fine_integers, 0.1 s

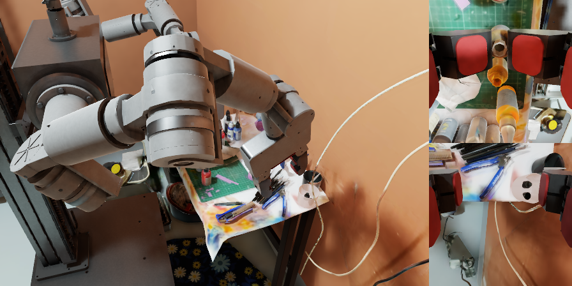R 539 -250 167, 33 30 -90, 91 15 39, 106. L 347 20 66, 1 -1 -100, -100 -5 -1, 2. Camera 139 -895 884, 22 75 -62, 96 -27 0
53941,-24997,16722,18778,23279,6917,10576,34663,1966,6643,-22768,21622,-197,171

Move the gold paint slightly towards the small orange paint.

53926,-25002,16712,18781,23285,6928,10565,34597,1956,6109,-22777,21625,-184,4130
